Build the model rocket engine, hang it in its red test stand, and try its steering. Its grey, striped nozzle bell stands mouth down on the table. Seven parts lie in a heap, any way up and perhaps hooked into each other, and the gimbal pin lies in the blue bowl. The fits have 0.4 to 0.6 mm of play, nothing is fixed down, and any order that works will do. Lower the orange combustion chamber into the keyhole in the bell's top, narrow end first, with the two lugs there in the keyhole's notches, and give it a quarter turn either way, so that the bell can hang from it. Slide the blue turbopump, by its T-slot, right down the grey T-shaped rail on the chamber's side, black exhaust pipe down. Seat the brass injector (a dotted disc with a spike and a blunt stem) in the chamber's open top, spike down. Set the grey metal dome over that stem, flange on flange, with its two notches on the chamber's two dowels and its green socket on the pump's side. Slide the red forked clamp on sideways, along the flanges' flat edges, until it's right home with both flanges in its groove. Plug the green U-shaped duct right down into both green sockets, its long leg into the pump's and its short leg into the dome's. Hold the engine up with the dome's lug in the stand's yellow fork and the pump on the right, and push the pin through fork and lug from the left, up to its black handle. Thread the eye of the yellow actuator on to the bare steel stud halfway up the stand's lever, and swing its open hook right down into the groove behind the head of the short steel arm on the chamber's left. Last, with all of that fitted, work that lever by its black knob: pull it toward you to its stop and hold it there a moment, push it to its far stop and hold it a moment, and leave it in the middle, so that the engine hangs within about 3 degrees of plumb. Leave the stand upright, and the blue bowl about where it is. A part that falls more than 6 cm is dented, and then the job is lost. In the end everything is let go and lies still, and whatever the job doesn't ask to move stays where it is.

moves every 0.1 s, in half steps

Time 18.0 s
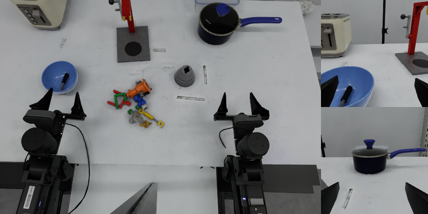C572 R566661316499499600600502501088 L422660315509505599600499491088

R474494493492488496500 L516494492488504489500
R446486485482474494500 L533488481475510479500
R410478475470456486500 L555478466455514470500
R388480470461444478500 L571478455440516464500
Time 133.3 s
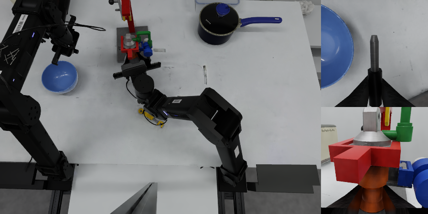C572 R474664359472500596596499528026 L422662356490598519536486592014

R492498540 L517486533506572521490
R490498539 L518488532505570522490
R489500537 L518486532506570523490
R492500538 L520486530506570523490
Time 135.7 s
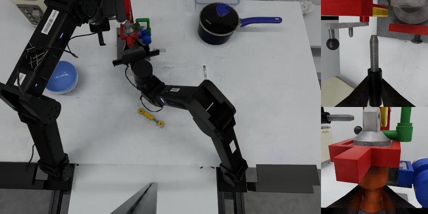C572 R473664371472499596596500528026 L451644373496584554510554416014

L509496511505508503490
L506496511
L504494512
L504498512
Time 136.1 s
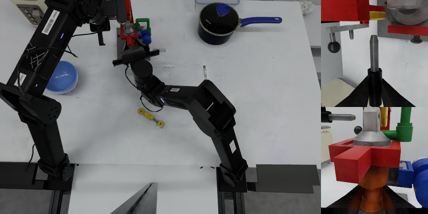C572 R473664371472499596596500528026 L452644373496584555507555417014

L503498510
L504498507
L502498506
L501500504
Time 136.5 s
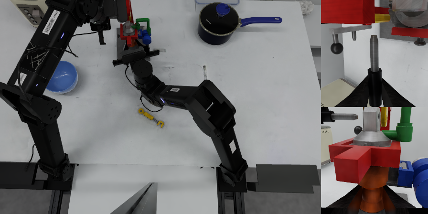C572 R473664371472499596596500528026 L452644374497583556507556417014

hold
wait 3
R498500501 L503502500
R497502503500498500490 L506504501500502497490
L510504500
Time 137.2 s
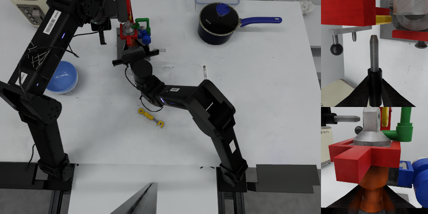C572 R472664371471499596596500529026 L452645375497583556508556417014

L512502498
R499500508 L509498498
R500498518 L506498498
R501500514 L503498497
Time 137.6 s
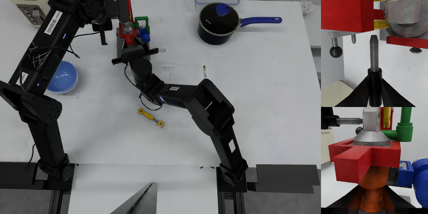C572 R472663372470499595595500530026 L453645375497583556507556418014

R501504514 L503498497
R501502517 L503498497
R502502519 L503498497
R502502519 L503498497
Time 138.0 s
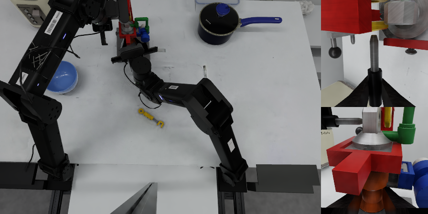C572 R471664374470499595595501530026 L453645375497583556507556417014

R505502522
R508502522
R510502518
R513502516
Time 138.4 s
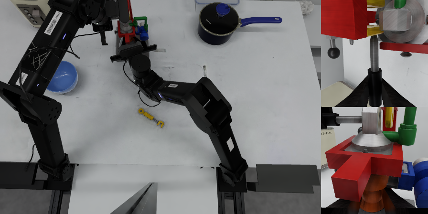C572 R470664375468499595595500532026 L454645374498583556507556417014

R513502513
R514502511
R514502511
R513502510
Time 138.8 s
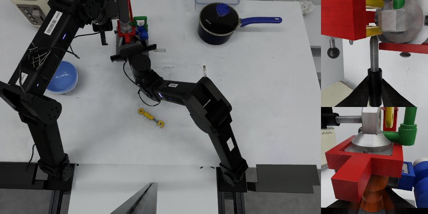C572 R469664376468499595595500532026 L454645374498583556507556417014

R513502510
R513502507
R512502506
R509502505
R509502505
R509502505
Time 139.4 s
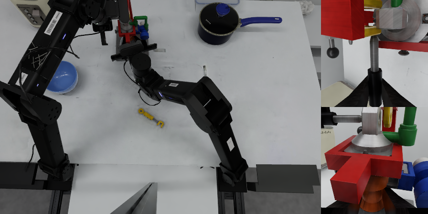C572 R470664377469500595595499531026 L454645374498583556507556417014

R508500504
hold
hold
hold
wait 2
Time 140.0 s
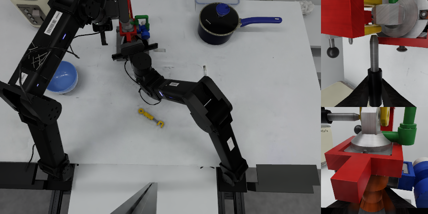C572 R471664377469500595595499531026 L454645374498583556507556417014

R502498499 L498500504500502500490
R502498499502504499490 L496498508500504500490
R503498497500506497490 L493498511
R502498499500508497490 L493502511500506500490
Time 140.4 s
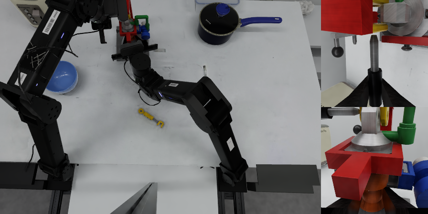C572 R471664377472500596596499528026 L453643375500582557507557418014

R500498500500506497490 L495508507
R501498502 L498506504
R499498506 L500504503
R499498508 L500504503
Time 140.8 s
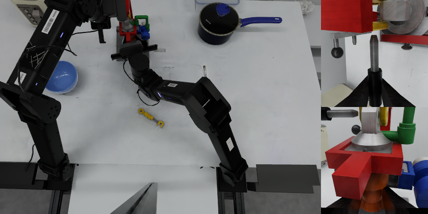C572 R471664377474500597597499526026 L453644376501582557505557418014

R500498513 L500504503
R499498514 L498504501
R499498511
R498498507
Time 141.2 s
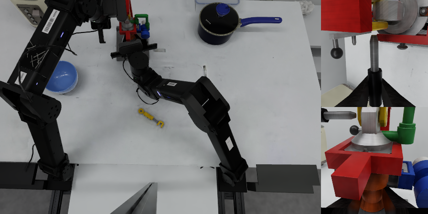C572 R471664378475500597597499525026 L453644376501583556505556418014

R499498506
R499498506
R498500504
R498498504
R498500504
hold
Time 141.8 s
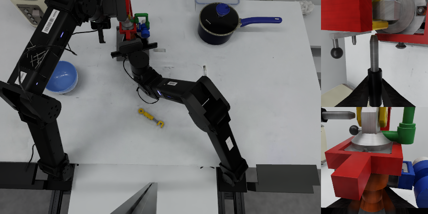C572 R471664379474500597597498526026 L453644376500583557505556418014

hold
hold
hold
R497500503 L503500500
R498500507 L507500499
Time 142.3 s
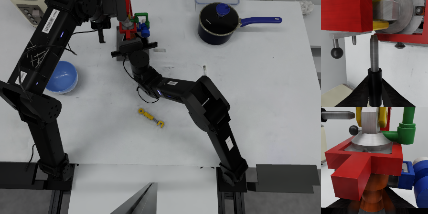C572 R471664380474500597597498526026 L453644376501583556505556418014

R498500510 L506500498
R498500510 L506500498
R497500505 L507498499
L510498500
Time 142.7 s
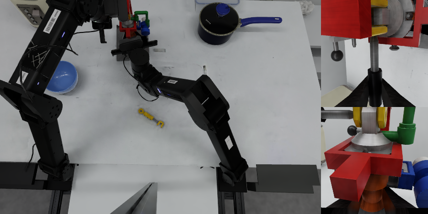C572 R471664381474500597597498526026 L454644376501583556504556417014

L510500500
L510500500
L507500499
hold
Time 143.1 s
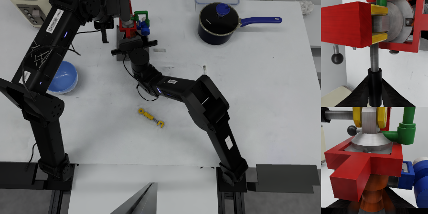C572 R471664381474500597597498526026 L455644376500583556505556417014

hold
hold
hold
L510500500
L518500500
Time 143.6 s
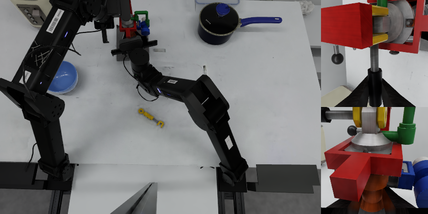C572 R471664381474500597597498526026 L456644376500583556505556417014

L523500502
L523498502
L514498501
L514498501
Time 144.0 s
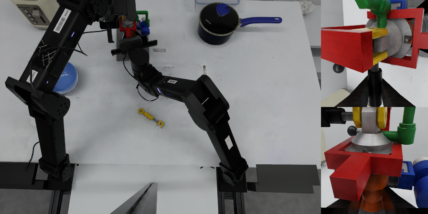C572 R471664381474500597597498526026 L460644377500583556505556417014

L516500500
L513498500
L514498501
L514498501
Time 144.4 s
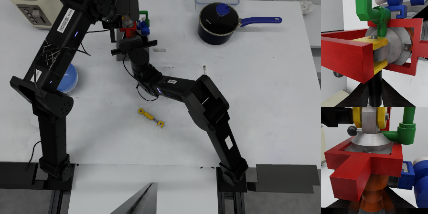C572 R471664381474500597597498526026 L462644377500583556505556417014

L511498501
L506498501
hold
hold
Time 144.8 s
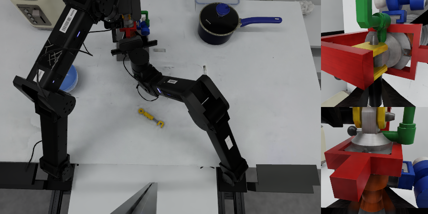C572 R471664381474500597597498526026 L463644377500583556505556417014

hold
R500502497 L501498502500498500516
R500504497 L498498501500498500516
R500504497 L498500501501498502513
hold
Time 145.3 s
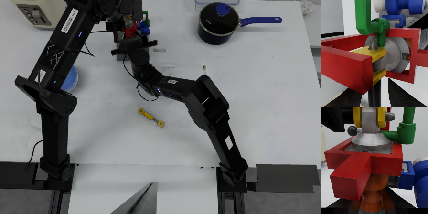C572 R471664381474500597597498526026 L464644377500583556505556417029

R502504499 L496482488
R502504499 L497462477
R502504496496500498490 L498454468
R501504494493500498490 L496460467
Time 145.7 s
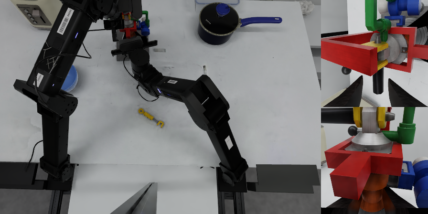C572 R471664381474500596596498526026 L464637373500582557505557418029

R502506493490500498490 L495480478
R501506492487500497490 L496496488
R501506492487500497490 L497506497
R501506492487502497490 L499506498
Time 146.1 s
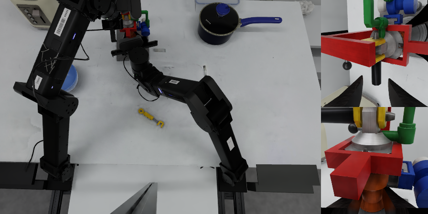C572 R471664380473506596596499527026 L464635371500582557505557418029

R502504493492502499514 L497504500
R502504496494502499511 L497506500
R500504497496500498508 L497504500
R496508495495498497500
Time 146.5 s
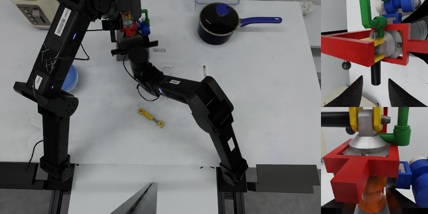C572 R472663380475507597597500525036 L464636371499582557505556418029

R496510495496498495500
R496510495
R496508498
R497508497
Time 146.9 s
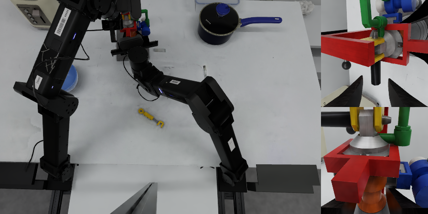C572 R472663379475507596597500525036 L464636371499583557505556418029

R502508483
R504506471
R506504467
R504504471
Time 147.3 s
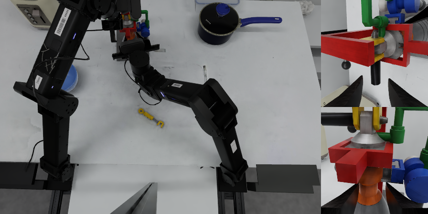C572 R474663375475508597597500525036 L464636371499583556505556418029

R503504475
R499506483
R497508484
R497508484
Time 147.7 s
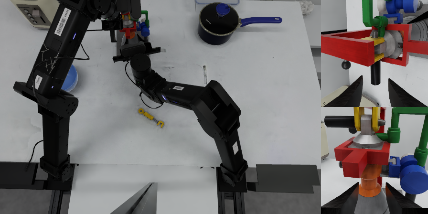C572 R475662372475507597597500525036 L464636371499583556505556418029

R499508483
R500508482
R499508483
R496508488
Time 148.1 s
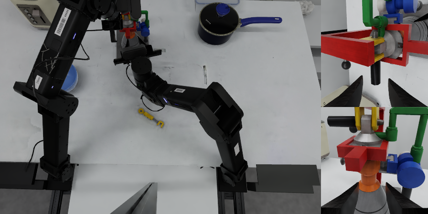C572 R475662369475507597597500525036 L464636371499583556505556418029

R495508494
R495510497
R495510497
R496510495
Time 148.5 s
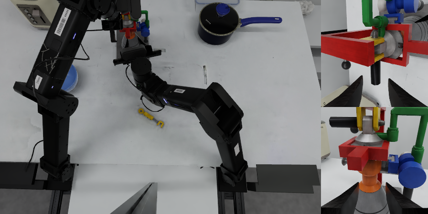C572 R475662369475507597597500525036 L464636371499583556505556418029

R497508497
R496506498
R497504500
R497504500
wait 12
L484504493495500494540
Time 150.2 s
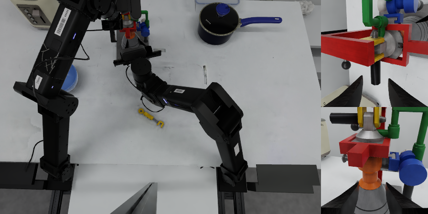C572 R475663369475508596597499525036 L463636371499583556505556417036

L467506485491500489540
L433508475484498471536
L410512465477496456518
L409518468475498441507
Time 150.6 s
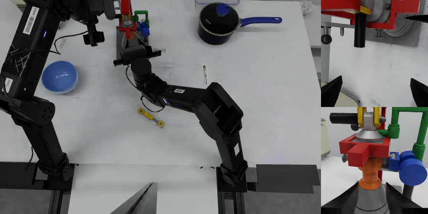C572 R475663369475508596597499525036 L447639365513589545518542411079

L426524473476502429500
L473524489480512421500
L507518502487518418500
L552516522493528418500
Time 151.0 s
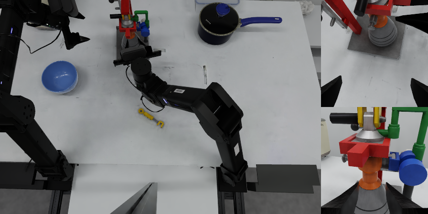C572 R475663369475508596597499525036 L440645364555577532530517406079

L579516534496534419500
L593510541497536427500
L595502541499536436500
L581496532501528453500
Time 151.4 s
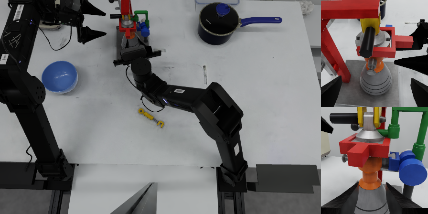C572 R475663369475508596597499525036 L455649373587547515515505401079

L565498519498522466500
L536492507500512482500
L513496500500506490500
L503496497
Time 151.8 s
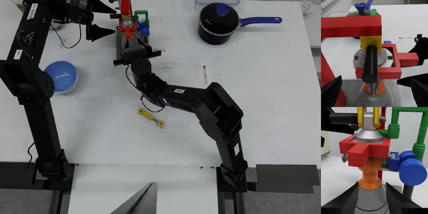C572 R475663369475508596597499525036 L461648375592537509508504400079

L503496497
hold
hold
hold
